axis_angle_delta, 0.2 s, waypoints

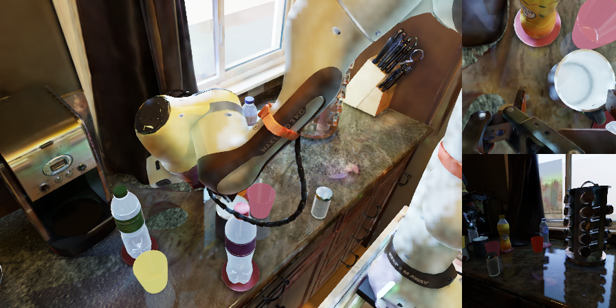R 412 220 155, 9 -41 -91, -97 -24 1, 86. Camera -7 548 749, 55 -50 -66, -67 -74 0

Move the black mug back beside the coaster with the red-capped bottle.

position: 0.8 -1.2 -3.0; rotation: 0.20 -0.38 -0.90 1.1; gripper: 4.5
